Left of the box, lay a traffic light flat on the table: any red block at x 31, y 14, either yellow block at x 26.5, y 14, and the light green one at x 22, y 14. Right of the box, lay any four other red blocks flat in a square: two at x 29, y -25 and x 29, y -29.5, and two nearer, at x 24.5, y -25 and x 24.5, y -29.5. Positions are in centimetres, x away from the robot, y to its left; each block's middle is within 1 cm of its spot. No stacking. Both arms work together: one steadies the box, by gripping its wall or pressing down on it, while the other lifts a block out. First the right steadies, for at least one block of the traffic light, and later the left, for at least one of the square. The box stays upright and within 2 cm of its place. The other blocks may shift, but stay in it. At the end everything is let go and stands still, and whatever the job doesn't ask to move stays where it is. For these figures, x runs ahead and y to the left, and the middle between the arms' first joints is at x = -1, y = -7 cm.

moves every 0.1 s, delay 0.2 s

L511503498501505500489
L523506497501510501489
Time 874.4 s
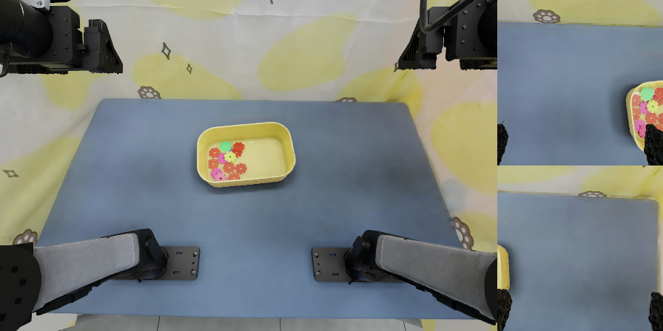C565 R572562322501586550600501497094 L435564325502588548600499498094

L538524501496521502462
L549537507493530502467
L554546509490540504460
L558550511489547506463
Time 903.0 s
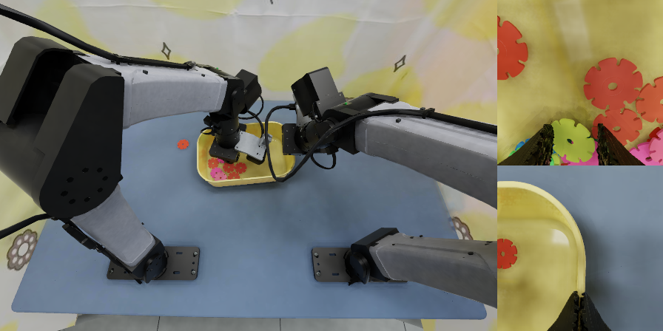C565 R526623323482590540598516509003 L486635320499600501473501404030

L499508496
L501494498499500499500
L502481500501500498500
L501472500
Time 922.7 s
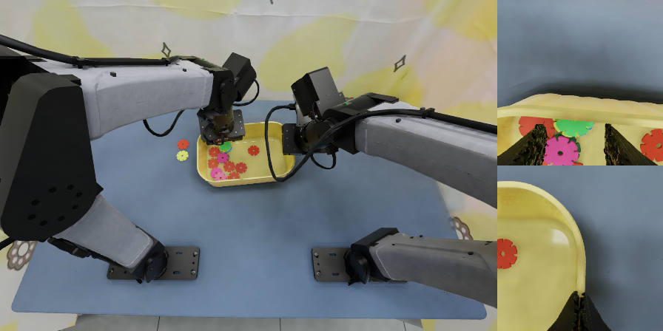C565 R526623323482590540598516509003 L482628330493597522598503518041

L499516492495502499500
L500514492495502499500
L500512492495503499500
L500511491495503499500
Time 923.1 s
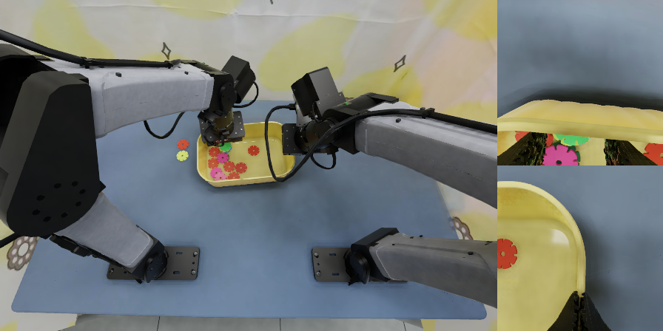C565 R526623323482590540598516509003 L482630331493597523598502518041

L499510491495503499500
L499511491495503499500
L499510491495503499500
L499510491495503499500
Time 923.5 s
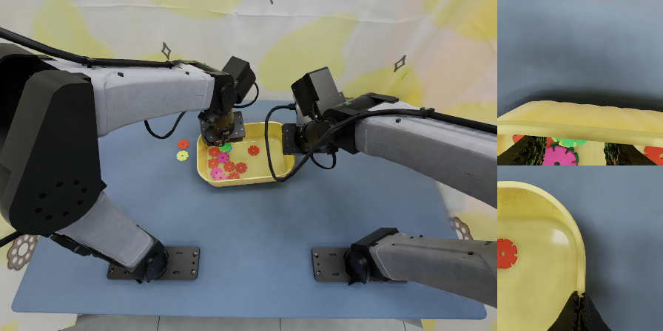C565 R526623323482590540598516509003 L482630331494597523598502518041

L499511491495503500500
L499510491495503500500
L499510491496503500500
L499510491496503500500
L499510491495503500500
L499510491495503500500
L498510491495503500500
L498512491495503500500
L498514491495503500500
L498516492495503500500
L498517492495503500500
L498516491495503500500
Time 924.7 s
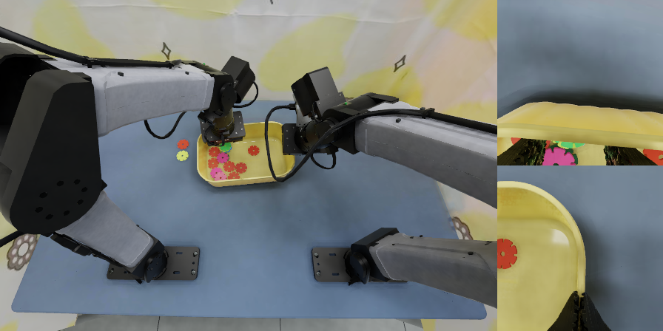C565 R526623323482590540598516509003 L482631331494597523598501519041

L498513491496503500500
L499512491496503500500
L499511491496503500500
L499510491495503500500
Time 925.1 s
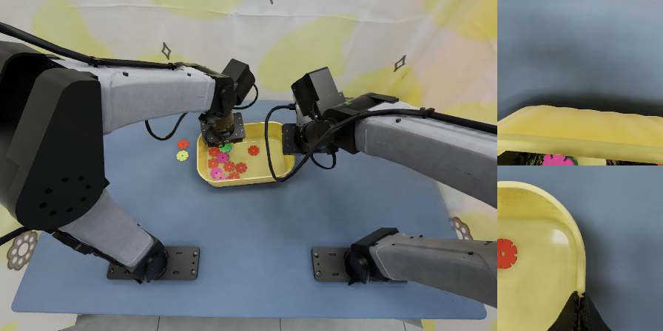C565 R526623323482590540598516509003 L482632331494597522598501519041

L498510491495503500500
L498510491495503500500
L498510491495503500500
L498510491495503500500
L498510491495503500500
L498510491496503500500
L499507493497502500500
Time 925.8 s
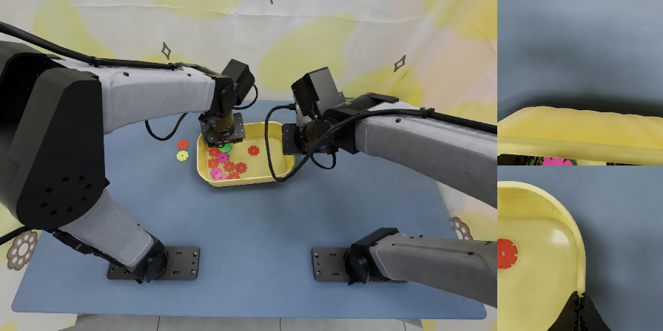C565 R526623323482590540598516509003 L482633331495598521598501518041

L501503496
hold
hold
L501500500500501500495
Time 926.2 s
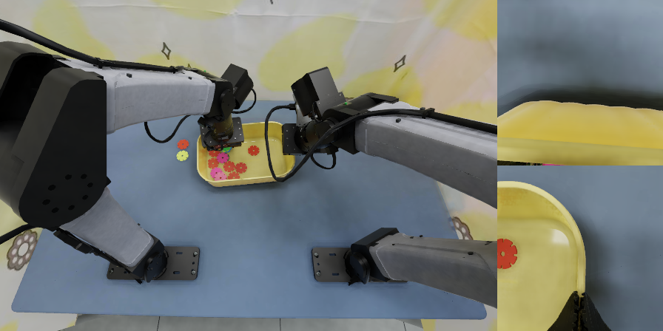C565 R526623323482590540598516509003 L481635329495598519599502517041

L501499500500501500495
L501499500500501500494
L501499500500500500494
L501499500500500500494
L501499500500500500494
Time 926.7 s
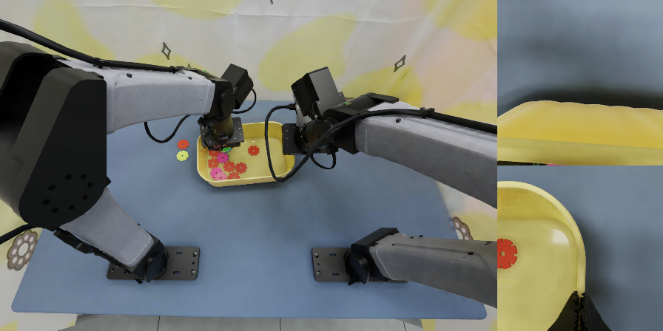C565 R526623323482590540598516509003 L481635329495598519599502516033

L500494497500500500494
L499489495500500500495
L503476494502500498495
L509463494503499497507
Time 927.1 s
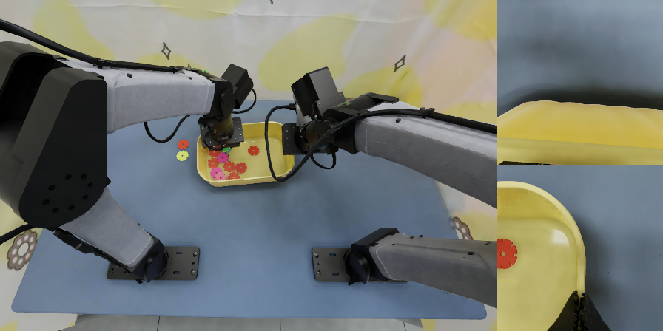C565 R526623323482590540598516509003 L481635329495598519599502516031

L505449490504498499500
L503439487505498501500
L500437482504498501500
L496438477503497502500
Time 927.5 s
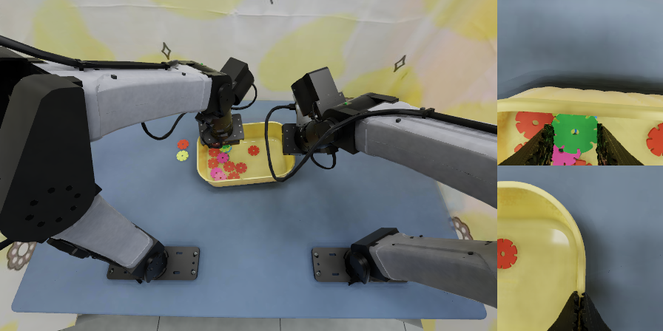C565 R526623323482590540598516509003 L483626328496598521599500516031

L494452480501496503500
L494465483501497503500
L494491490498498503500
L495509494496499502500
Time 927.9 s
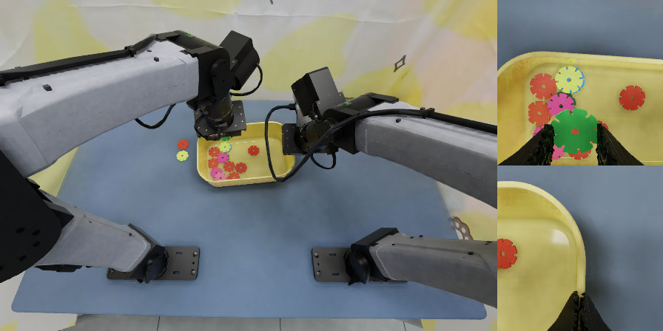C565 R526623323482590540598516509003 L484612323497597523599500516031

L497508497497499501500
L497508497
L498504497
L499501498
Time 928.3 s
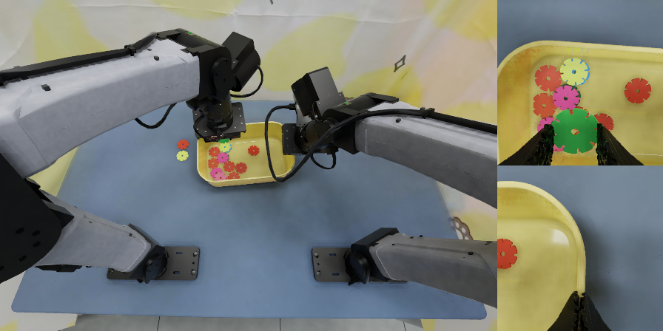C565 R526623323482590540598516509003 L483614322495598519599502516031

L499500498
L498501498
L498500498
L498500498
L499500498
L498500498
L498500498
L498500498
L498500498
L487496492499500500500
L476491485498500500500
L460490480495502499500
L450487477494504498500
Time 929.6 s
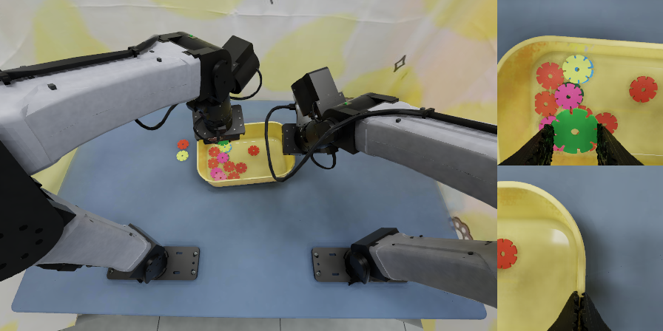C565 R526623323482590540598516509003 L480616321494598517599503517031

L441492472489506498500
L438497466486508499500
L448515471485510498500
L459530476487512498500
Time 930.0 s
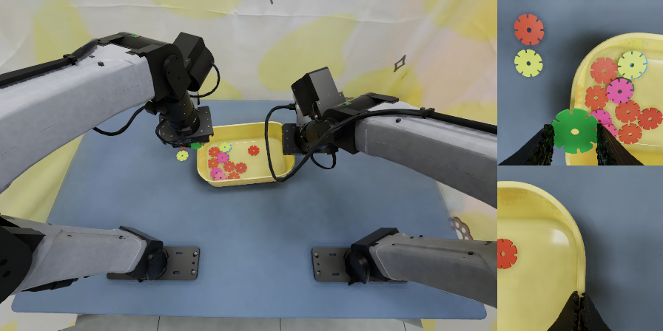C565 R526623323482590540598516509003 L461614316496599511598502520031

L479539483490512498500
L493542494496510498500
L502537503500507498500
L504531508503505498500
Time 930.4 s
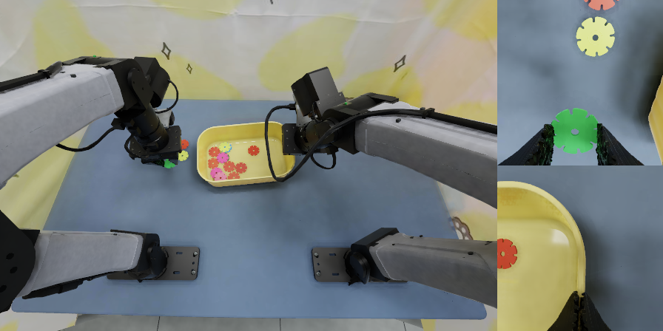C565 R526623323482590540598516509003 L449625308496600496599504514031

L504522510504503498500
L504516509504503498500
L504509508504502498500
L503504505503502499500
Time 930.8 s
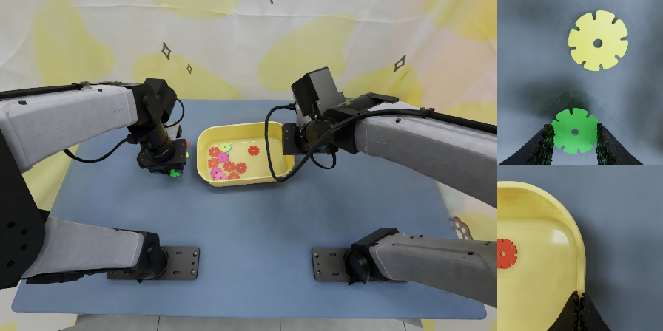C565 R526623323482590540598516509003 L449634309497600496599503510031

L503501504
L502500502
L502500501
hold
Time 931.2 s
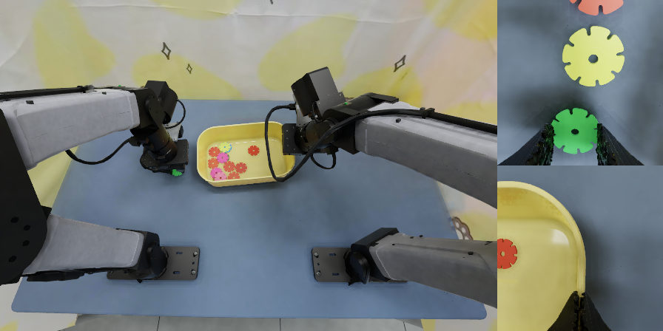C565 R526623323482590540598516509003 L450635310498600499599503510031

L502500500
L502500499
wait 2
L501500500500500499514
L501500499500500499510
L501500500
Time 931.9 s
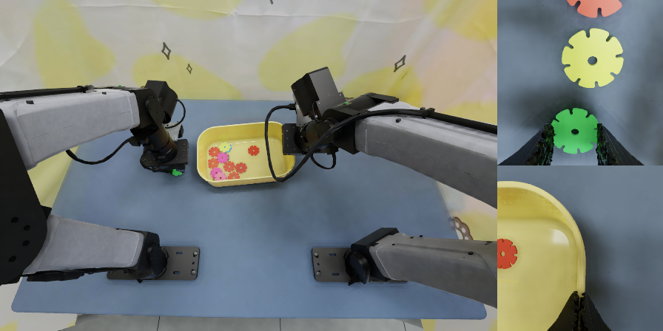C565 R526623323482590540598516509003 L450635310498600499599502510036

L502500499
L502492502501501499500
L502485503502501499500
L501475503
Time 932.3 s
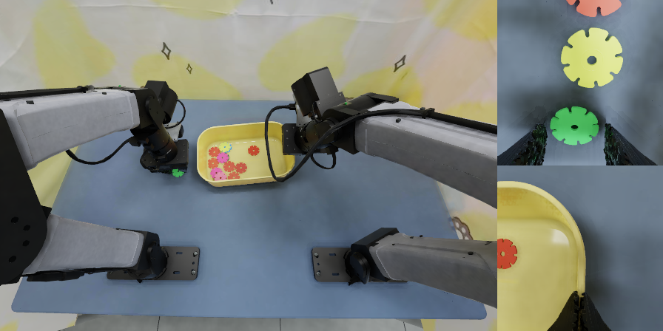C565 R526623323482590540598516509003 L450635310498600499600502509041

L501465502
L507451502515498497500
L512444499527495494500
L517446493536493494495
L523456489538492495495
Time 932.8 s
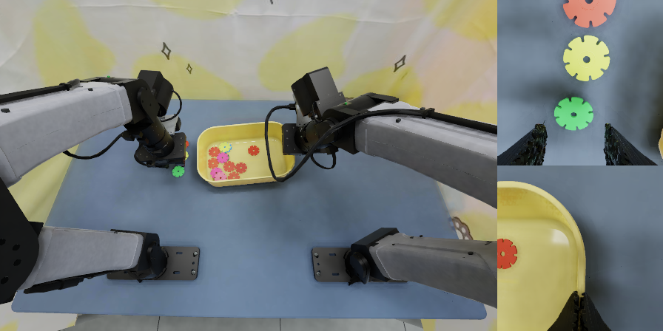C565 R526623323482590540598516509003 L451624312500599513599499510041

L529470492535492495494
L530474501535490495494
L523488514528489496495
L514499524522488497500
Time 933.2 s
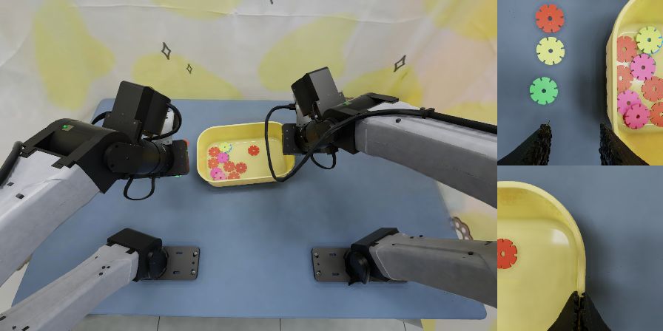C565 R526623323482590540598516509003 L461614305506589546599491505033

L505503528515489497500
L504502527511493496500
L505493522510495495500
L504489518509496495500
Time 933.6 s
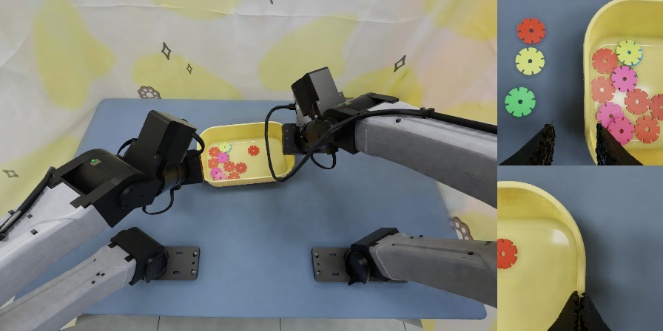C565 R526623323482590540598516509003 L465619308504584555599491508031

L503487514508497496500
L502488512507497497500
L502490510506497497500
L502490510506497497500
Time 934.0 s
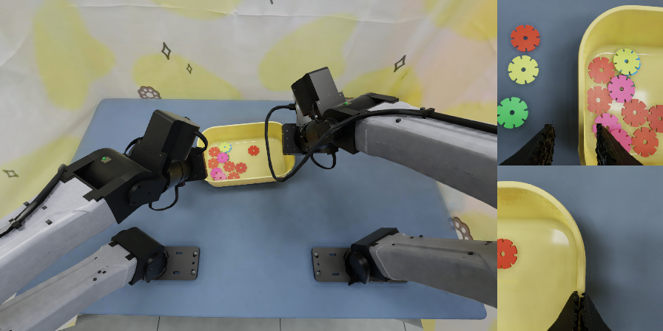C565 R526623323482590540598516509003 L465619310505582557599489508031

L502490510506497497500
L501490509506497497500
L501490509506497497500
L501490509506497498500
L501490509506497498500
L501490509506497497500
L501490509506497498500
L501490509506497498500
L501490509506497498500
R500500500501500500529 L501496517507496497500
R500500500501500500529 L502502525508495497500
R500497502502500501517 L502505526507495497500
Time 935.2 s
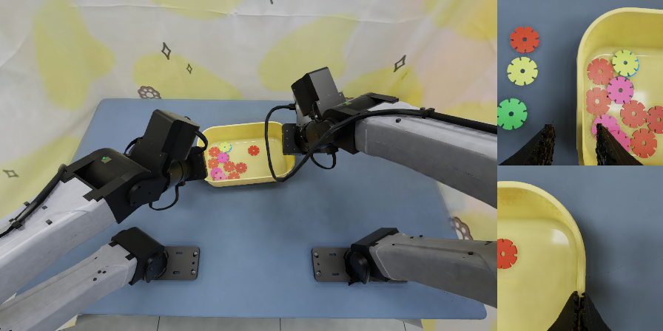C565 R527624322483591539598515509015 L466618310505581558599488508031

R497490507504500502500 L502504524507496497500
R496478508507500503500 L502499520507497497500
R496467508508500504500 L503496518508498497500
R498459505509500504500 L503496514506499498500
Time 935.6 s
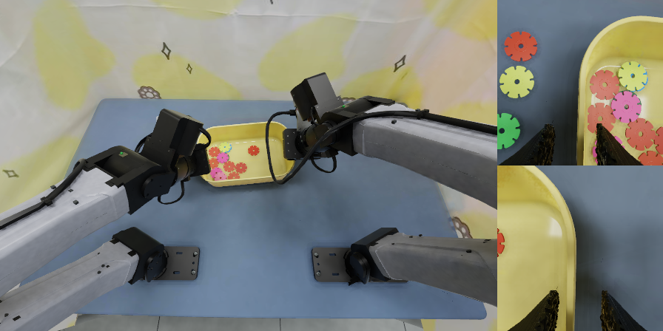C565 R528627320484592535599514508031 L465623315503581559598487512031

R498450504510500504500 L502498510504500499500
R493442501503501502500 L499499505502500500495
R489440498496503498500 L498502500500501501495
R468457506488504495506 L500497499501500499494
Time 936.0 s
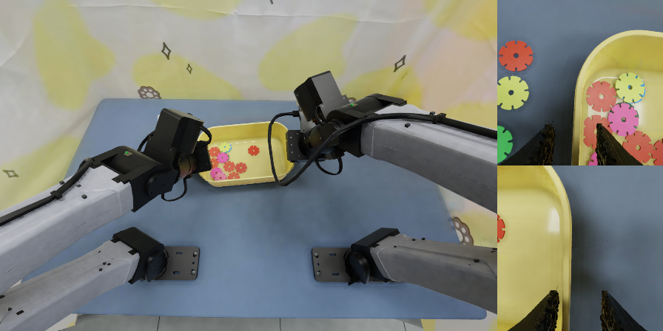C565 R529621317485593533599513508031 L466624317503580560598486513028

R452483511481505491506 L504492498503500497494
R446507513476506491508 L504491499503500497494
R448512512477507492505 L503492499503499497494
R459510510483507495500 L501497502502500499494
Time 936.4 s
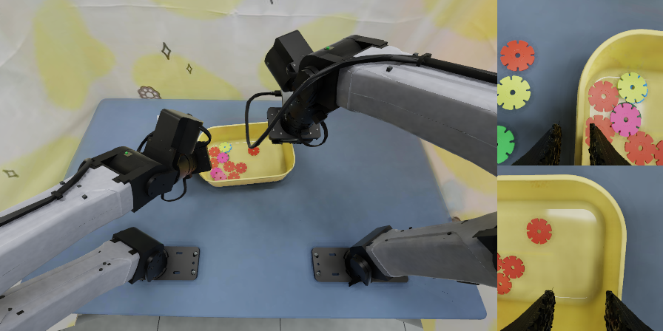C565 R514615321492599515600507505039 L466623317504579561598485513020

R465510508488506497500 L500500504501500500494
R478515502493504500500 L500500504501500500494
R486520501498503502500 L501499504502500500495
R493514504502502501500 L502497504503501500495
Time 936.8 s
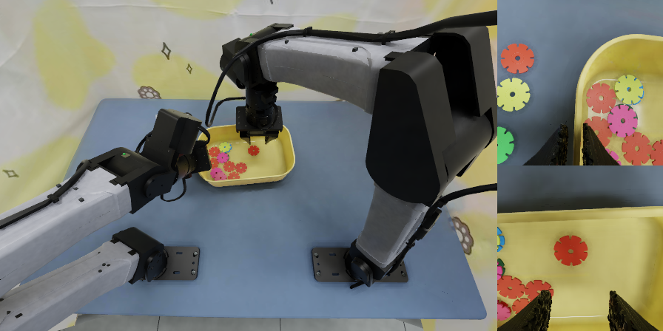C565 R504625324501600497600499500041 L466624317504580560598486513010

R496512508505501500500 L502496504503501500495
R493505511507500501500 L501497504
R492501511507500502500 L501497504
R492497511507500502500 L501497504
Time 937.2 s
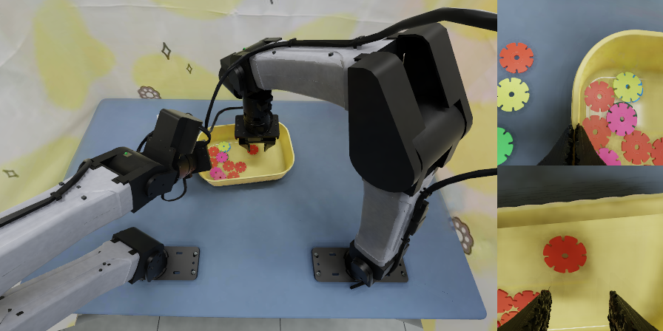C565 R505630323502600494600498498041 L466624317504579561598486513003

R492496511506500502500 L501497503
R493496510506500502500 L501497503502500500507
R493496509506500502500 L501497503
R493496509506500502500 L501497504
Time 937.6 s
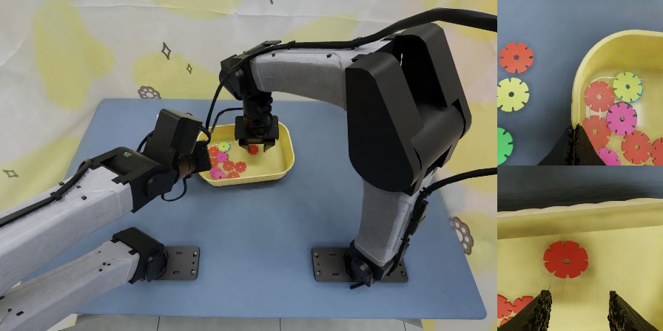C565 R505630323502600495600498498041 L466624317504579561598486513003

R493495509506500501500 L500497504
R493495509506500502500 L500497504
R493495509506500502500 L500497503
R493495509506500502500 L501497503
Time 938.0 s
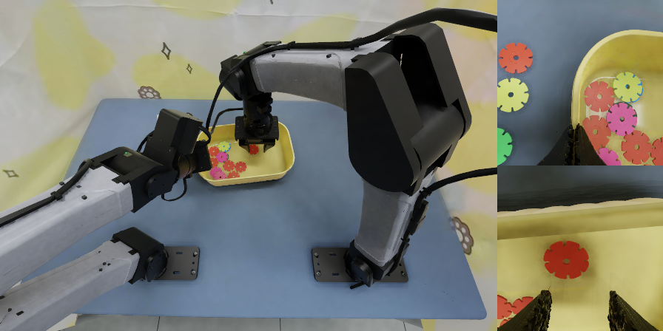C565 R505631323502600495600498498041 L466624317504579561598486513003

R493494509506500501500 L501497503
R493494509506500501500 L501497503
R494494509505500501500 L501497503
R495494509505500501500 L500497503
R495494509505500501500 L500497503
R495494509505500501500 L500497503
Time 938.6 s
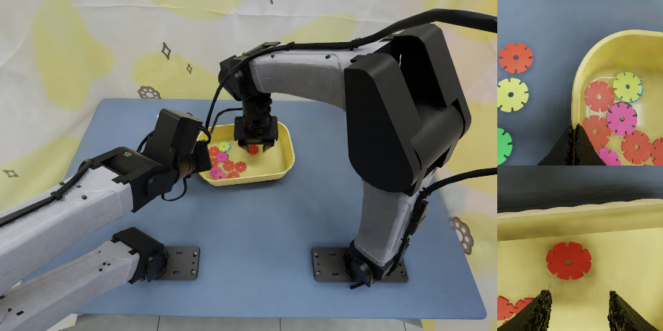C565 R504631323502600495600498498041 L466624317504579561598486513003

R493499518506499502507 L500499501
R492503527507499503508 L499501499500500500500
R492507520506499502500
R493508512504500501500
R495502508504500501500
R498500507503500501500
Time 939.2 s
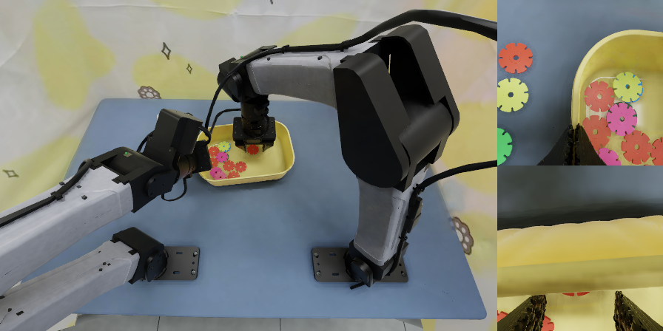C565 R503634325501600497600499498048 L466624317504579561598485513003

R499500506
R499500506
R499500505
R499500505
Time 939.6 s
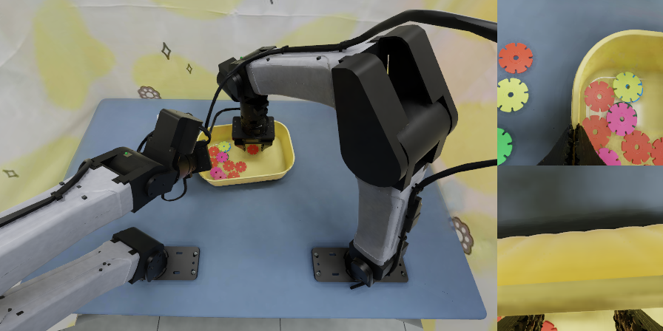C565 R502634326500600498600500498048 L466624317504579561598485513003

R499500505
R499500505
R499500505
R500500505
R500500504
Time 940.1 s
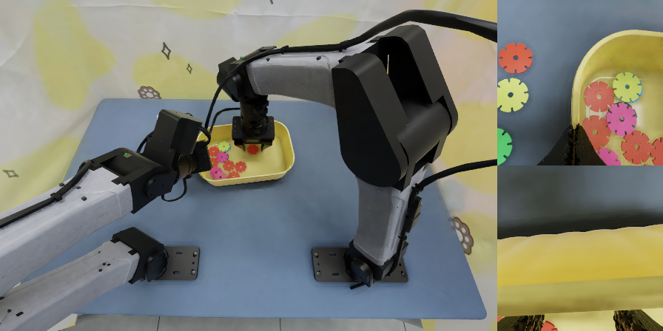C565 R502634326500600498600500498048 L466624317504579561598485513003

R500500503
R500500502
R500500502
R500499502
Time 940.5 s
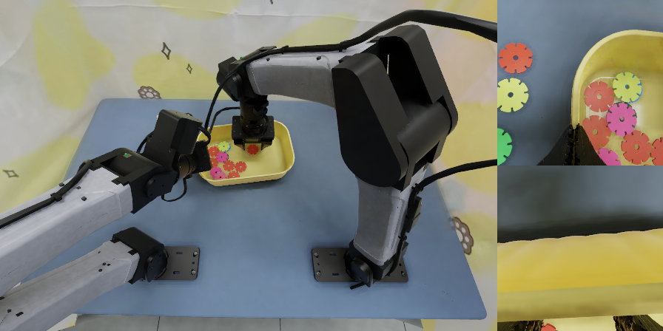C565 R502634327500600499600500498048 L466624317504579561598485513003

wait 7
R499502502
R499505503
R498507503
R498508503
R498508502
R499508501
R500507500501500500495
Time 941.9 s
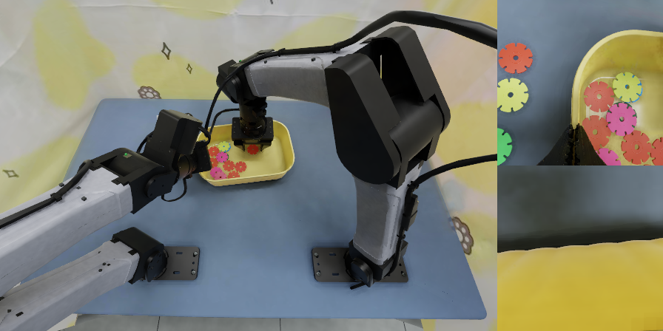C565 R502636327500600499600500498048 L466624317504579561598485513003

R501508499500500500495
R502507498500500500494
R502507498499500500494
R502507497499500500494
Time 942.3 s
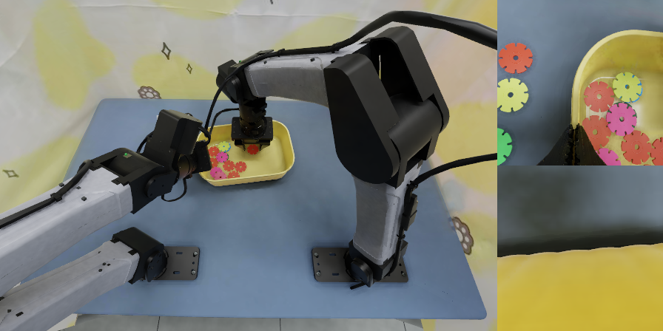C565 R502636328501600500600499498043 L466624317504579561598485513003

R501507497499500500494
R501507496499500500494
R501507496499500500494
R501492496500500501494
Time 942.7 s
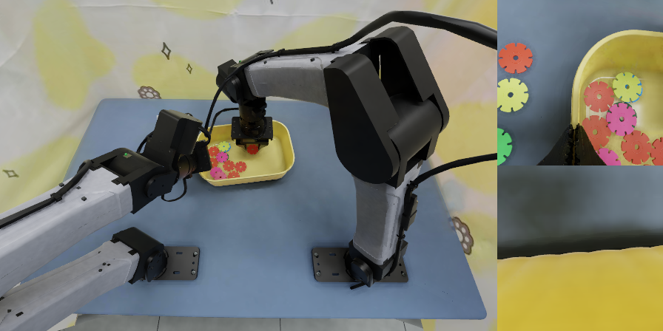C565 R502636328501600500600499498035 L466624317504579561598485513003

R500476497501500502494
R501467495502500502495
R500459494502500502495
R502446490502500502507
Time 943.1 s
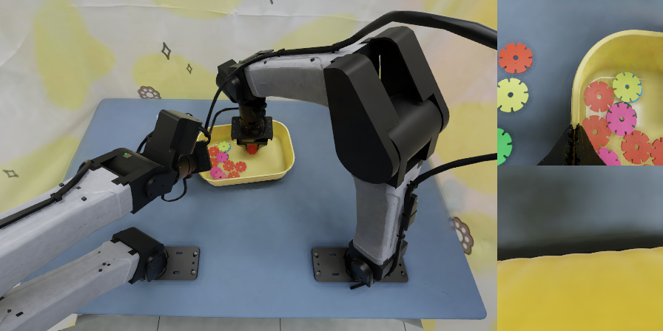C565 R501635328501600501600499498032 L466624317504579561598485513003

R503437487
R504430483
R506428479
R507443478
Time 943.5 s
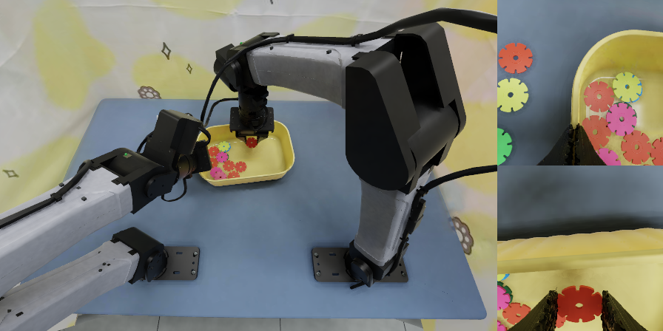C565 R501623329499600503600502498032 L466624317504579561598485513003

R508459478
R508488482496500498500
R505509487495500497500
R503510490497500498500
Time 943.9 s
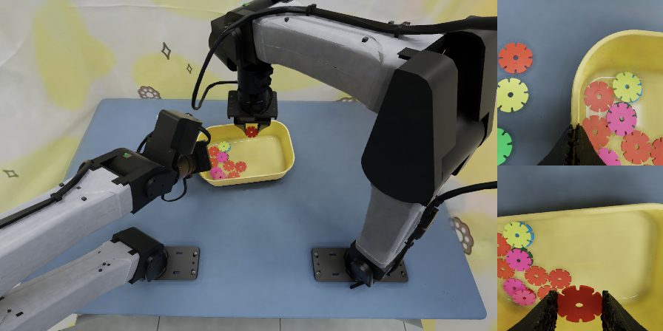C565 R502612326499600503600502498032 L466624317504579561598485513003

R503509490497500498500
R502507492497500498500
R500505494
R500504494
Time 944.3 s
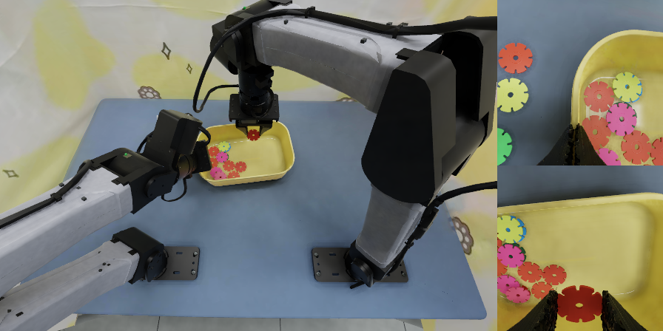C565 R502613325500600501600500498032 L466624317504579561598485513003

R500504494
R500502494
R500502494
R500502494
